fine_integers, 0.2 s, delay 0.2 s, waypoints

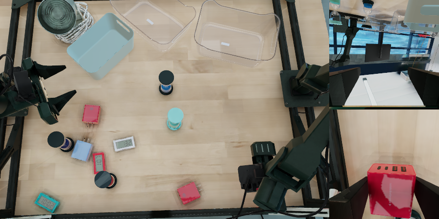R -289 -289 43, -14 0 -99, 99 -1 -14, 50. L -10 242 173, 40 -91 -6, 91 40 -11, 80. Camera -308 -4 909, 27 -2 -96, -4 -100 1
-28920,-28871,4280,-21578,-21398,1430,4967,-998,24208,17302,8586,14946,-9638,7980

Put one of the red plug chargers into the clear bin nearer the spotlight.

-28497,-28287,5080,-21424,-21538,1418,795,-975,24206,17309,8577,14949,-9629,7980
